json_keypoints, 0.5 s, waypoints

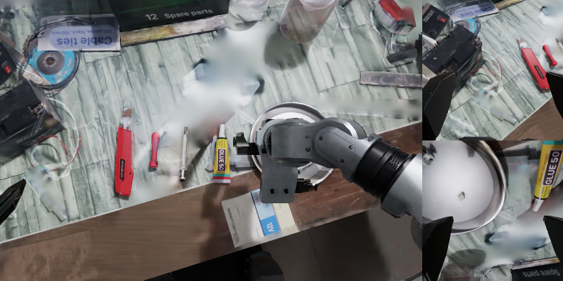R 303 -91 83, 20 7 -98, -2 100 6, 79. L 219 290 190, 75 -28 -59, -32 -95 5, 82. Camera 159 1 713, 22 -1 -98, 3 -100 1
{"right": {"points": [278.6, -99.3, 199.8, 304.0, -140.8, 79.3, 302.1, -41.6, 85.8]}, "left": {"points": [128.4, 323.9, 261.2, 202.7, 241.9, 192.3, 234.8, 338.3, 187.4]}}

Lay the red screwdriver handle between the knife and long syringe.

{"right": {"points": [279.6, -116.1, 206.9, 305.7, -156.4, 86.0, 303.4, -56.4, 93.8]}, "left": {"points": [128.3, 323.7, 261.2, 202.8, 241.9, 192.2, 234.8, 338.4, 187.4]}}
